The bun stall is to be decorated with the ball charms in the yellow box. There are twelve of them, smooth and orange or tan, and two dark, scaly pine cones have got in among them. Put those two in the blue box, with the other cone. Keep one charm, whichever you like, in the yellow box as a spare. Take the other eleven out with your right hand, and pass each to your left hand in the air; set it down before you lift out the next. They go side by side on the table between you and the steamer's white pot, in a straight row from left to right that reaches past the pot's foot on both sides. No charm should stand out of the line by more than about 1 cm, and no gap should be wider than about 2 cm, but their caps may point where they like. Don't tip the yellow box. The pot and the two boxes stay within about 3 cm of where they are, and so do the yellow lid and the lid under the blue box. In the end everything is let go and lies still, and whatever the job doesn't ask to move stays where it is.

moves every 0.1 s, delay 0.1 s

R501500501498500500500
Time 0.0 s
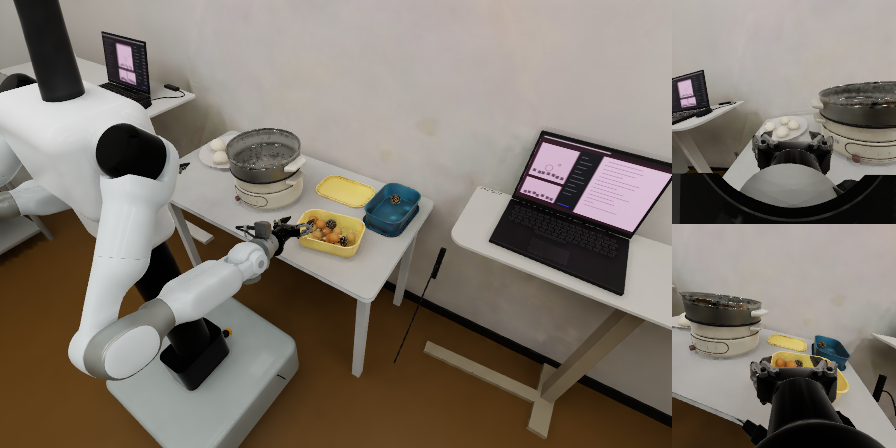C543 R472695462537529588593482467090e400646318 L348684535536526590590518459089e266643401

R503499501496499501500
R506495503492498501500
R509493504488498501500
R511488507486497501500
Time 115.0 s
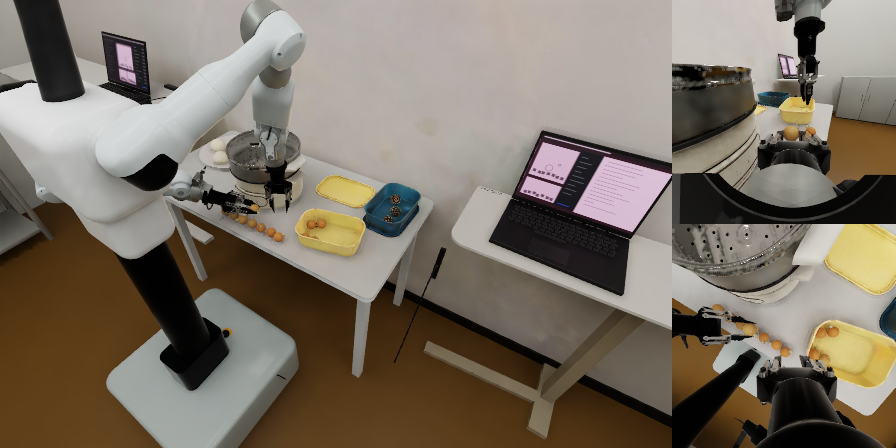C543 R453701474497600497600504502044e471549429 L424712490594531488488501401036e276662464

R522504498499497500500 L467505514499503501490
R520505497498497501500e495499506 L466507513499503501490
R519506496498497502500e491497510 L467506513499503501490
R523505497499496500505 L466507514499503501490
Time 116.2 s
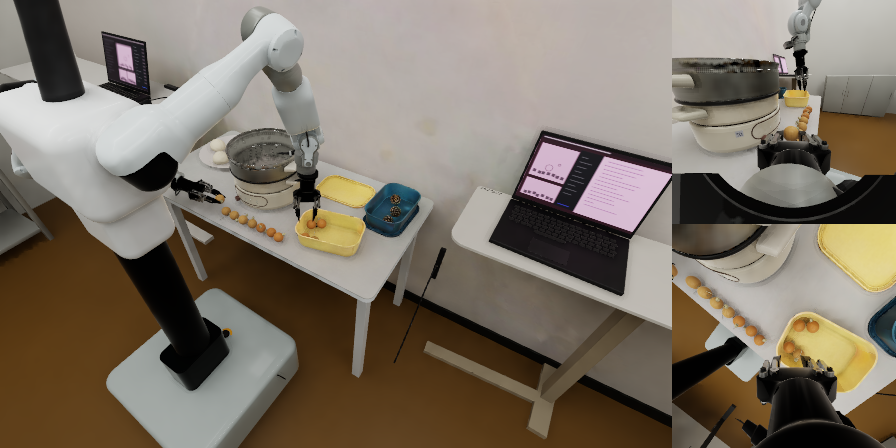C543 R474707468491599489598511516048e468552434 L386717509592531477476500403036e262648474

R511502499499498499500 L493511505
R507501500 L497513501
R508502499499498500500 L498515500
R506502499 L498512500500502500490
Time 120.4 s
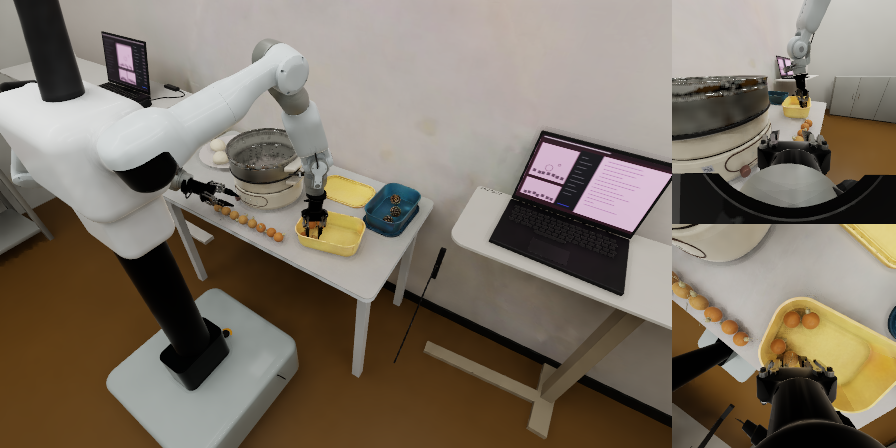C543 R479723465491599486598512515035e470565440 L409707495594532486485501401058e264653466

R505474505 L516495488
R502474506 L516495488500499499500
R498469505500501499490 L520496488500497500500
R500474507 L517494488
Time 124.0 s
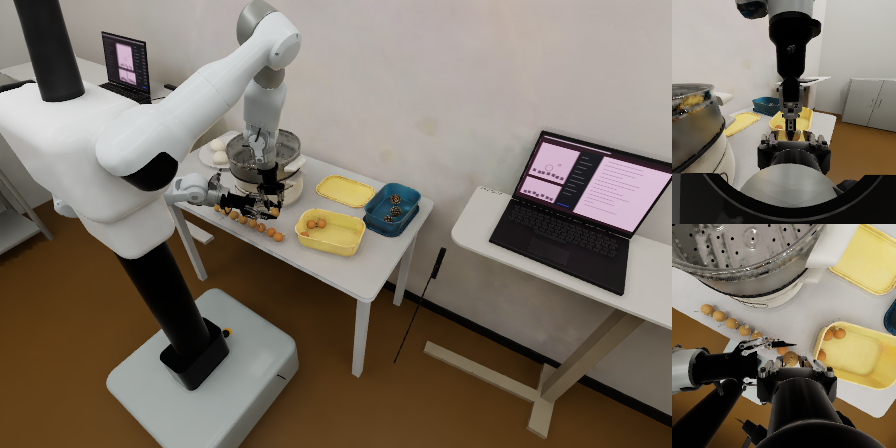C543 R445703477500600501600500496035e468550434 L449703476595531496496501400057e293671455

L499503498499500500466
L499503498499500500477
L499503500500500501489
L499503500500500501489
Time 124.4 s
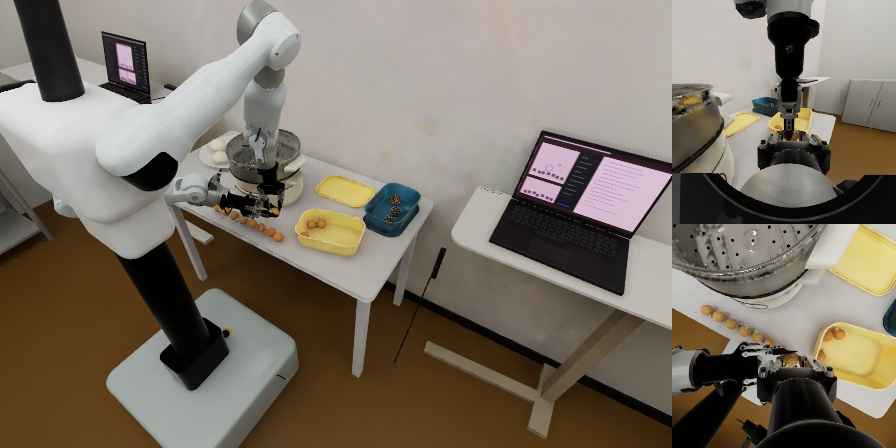C543 R445703477500600501600500496035e468550434 L449703476595531496495501400036e293671455

L499503500500500501489
R500500499500500499514 L499502500
R500500499500500499510 L499502500
R500499500500500500507e504503496 L499506500
R501497503e505502495 L500507499
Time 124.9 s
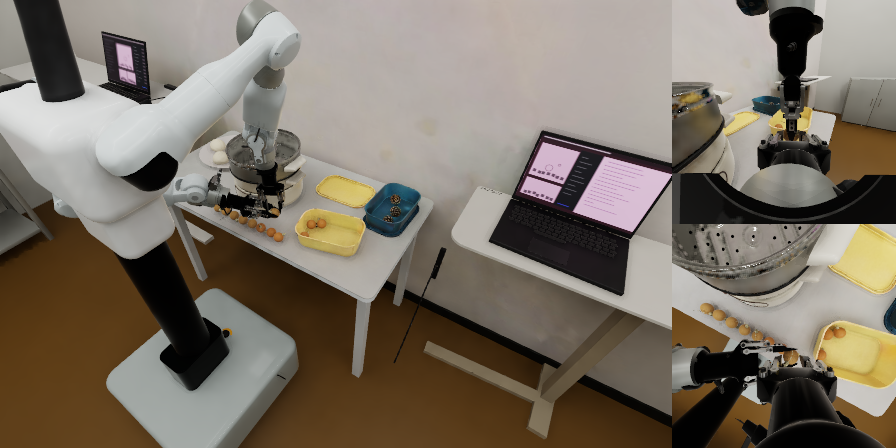C543 R445703476501600500600499496044e468550433 L449705476595532496495501400036e293671455

R501495503 L496512501
R501494502 L493515502
R503493502 L484515506499502500490
R504492503501501500500 L477513508
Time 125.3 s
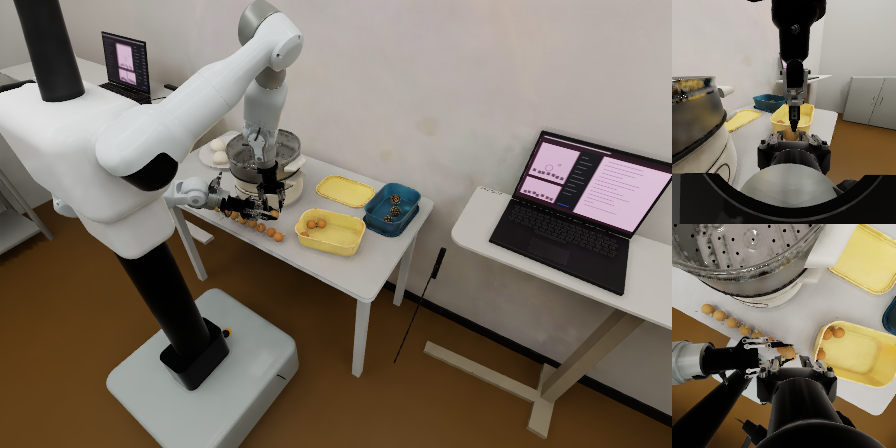C543 R445702477500600500600500495044e469550432 L446710478595531495494501400036e291670456

R506493503501503500500 L472508514500502500490
R509494503501503500500 L470504513499503500490
R513496503502504500500 L469502515
R516497504502505500500 L470500514500502500490
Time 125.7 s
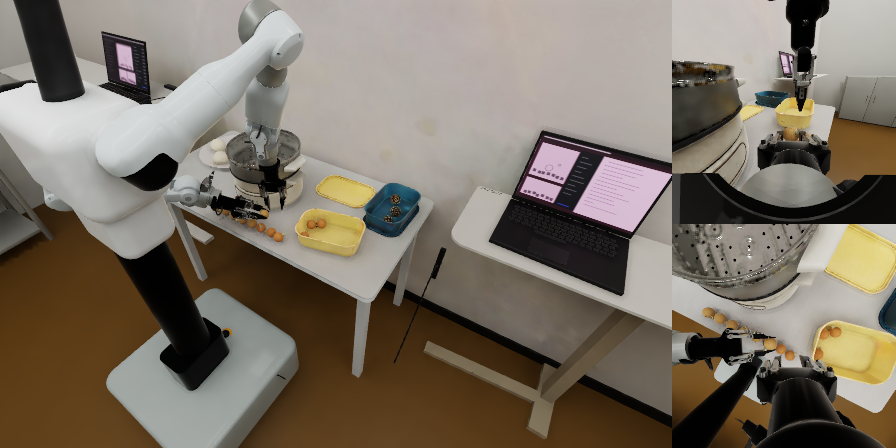C543 R448700477499600501600501492044e470549429 L434713485595532493492501400036e283667460

R518500504502506500500 L470500512500503500490
R519502505502506500500 L470500514499503499490
R519503505503507500500 L469501514499503499490
R519505504503507501500 L468504514500503500490
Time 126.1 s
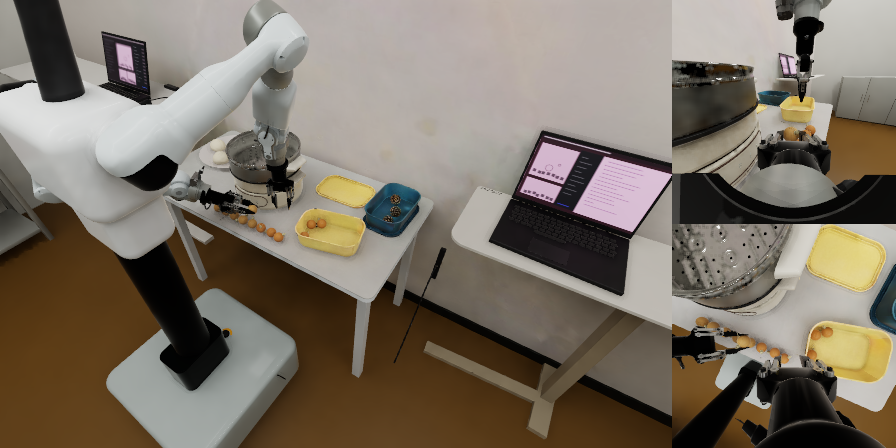C543 R454700479499600505599502484044e473550426 L422713492595531489488501401036e275661463

R519505503502507501500 L469503514500503501490
R521505503502507500500e504503496 L469503514
R520505504502507501500e504503497 L469502515499502500490
R520505503502506500500 L468503514499503500490
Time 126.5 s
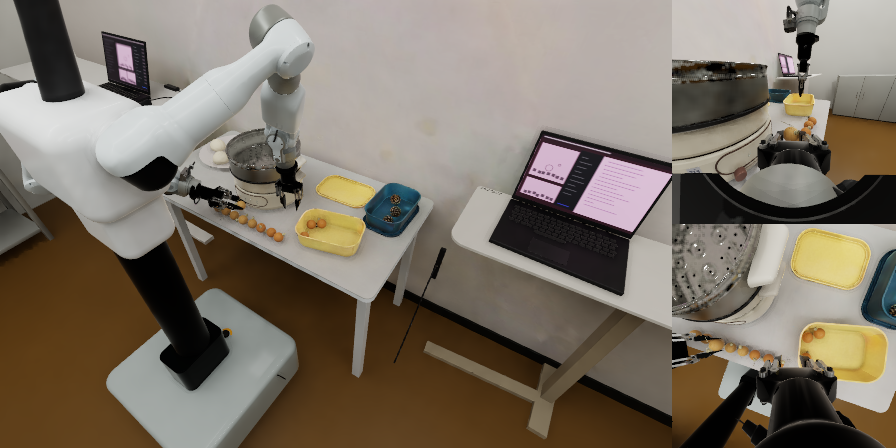C543 R461702480497600507597504475044e476551424 L409713498594531486485501401036e269656467

R520505503502507500500 L469503515500503500490
R519505502502507501500 L469504514499503500490
R520505503502507501505 L469504514
R520505503502507501505 L468504515500502501490
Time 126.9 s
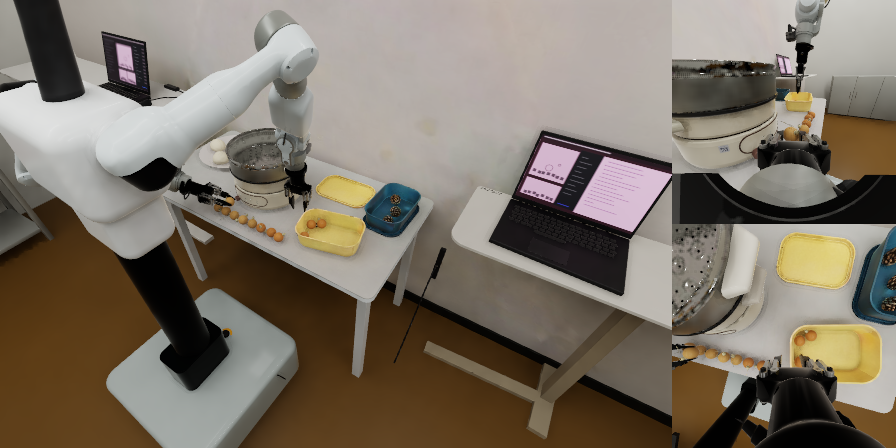C543 R468704481497599510594506466045e478553422 L397714505594531482481501402036e264651470

R520506503502507500500 L468504514500503501490
R520506503502507500500 L469503515
R519505503502506501500 L469503516499502500490
R520505503502506501500e511512488 L469503515499503500490
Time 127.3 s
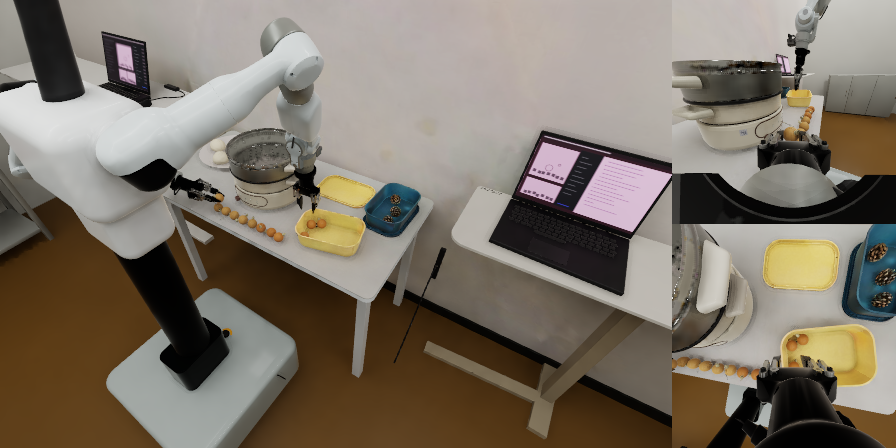C543 R475706483497599514591509458048e481557419 L384715512593531479478501403036e261647473

R520505502501507500500e511513488 L473508514
R517505503502507501500 L479509514501502500490
R510503503502504501500 L490505509
R509502501 L497507507
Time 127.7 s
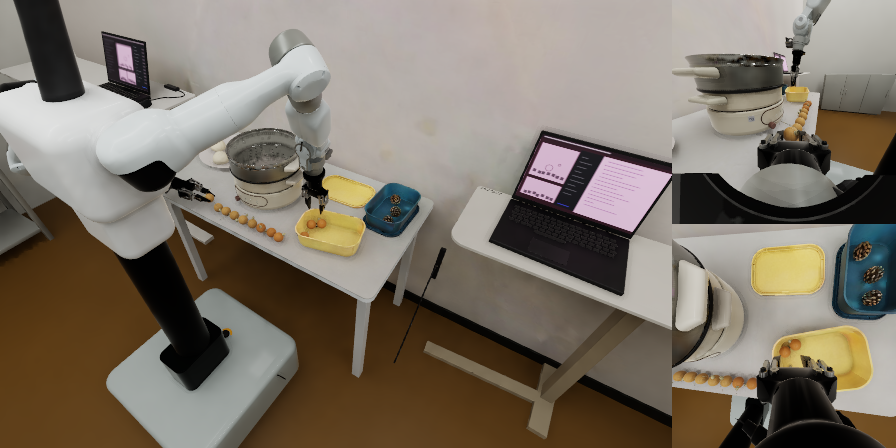C543 R482708484497599516587511452048e483560416 L374719516592532477475500403036e260646474

R508502501501502500500 L500510502
R508502501500503500500 L500513500
R506502501 L500510501
R505501501500502499500e505506494 L501506501
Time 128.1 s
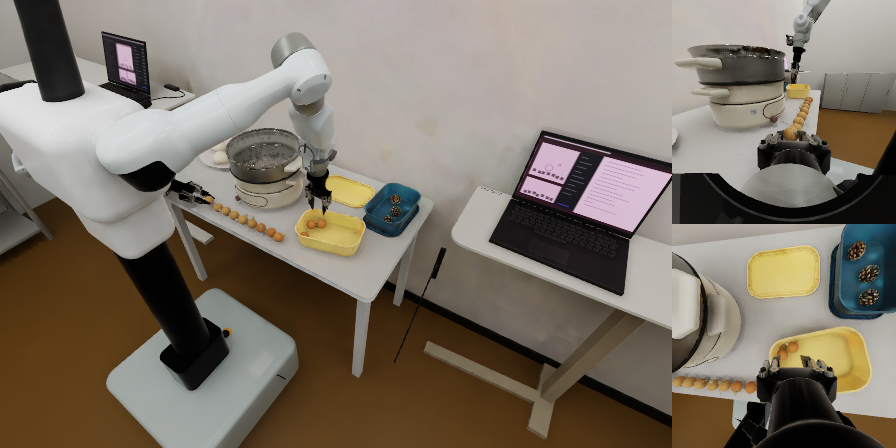C543 R484708484497599516586511449048e484561415 L373724517592532477476500403036e263648474

R504501501e505507492 L502505501e508509497
R503501501501501501500 L503505499e508509496
R504502500 L504504501
R505501501501502500500 L502505501
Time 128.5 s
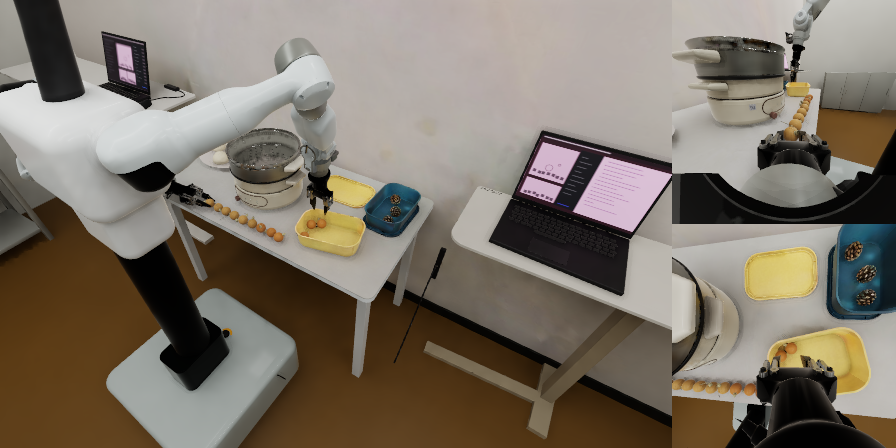C543 R485709485497598517585512448048e485563413 L373727517592532477475500403036e265650474

R504501501 L503502501
R503500501 L502502500
L501502499
L501502499
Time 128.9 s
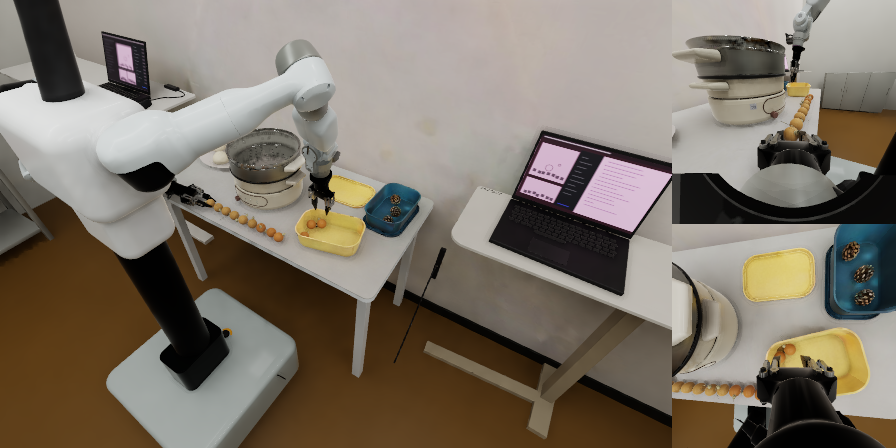C543 R486709485497598518584512447048e486564414 L374727518592531477475501403036e266651474

L501502498
L501502498
L501502499
L501502499
L501502498
R501513503 L501502498499501500514
R502526506 L501502498499501500509
R499534505 L501501498500500500520
R497534504e503530511 L503497500501500499514
